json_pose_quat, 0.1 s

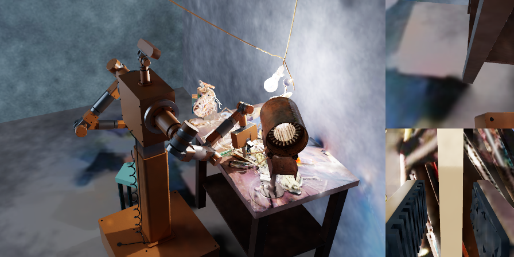R 507 -160 41, 5 -24 -97, -98 -19 0, 24. L 264 389 -83, 76 0 -65, 0 -100 0, 88. Base. Camera -622 -1558 1426, 40 72 -56, 87 -49 0
{"right": {"position": [0.507, -0.160, 0.041], "rotation": [0.079, 0.766, -0.630, 0.097], "gripper": 0.024}, "left": {"position": [0.264, 0.389, -0.083], "rotation": [0.000, -0.909, 0.001, -0.416], "gripper": 0.088}, "base": [0.000, 0.000, 0.000]}

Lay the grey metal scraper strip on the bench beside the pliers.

{"right": {"position": [0.507, -0.159, 0.028], "rotation": [0.074, 0.769, -0.629, 0.093], "gripper": 0.023}}
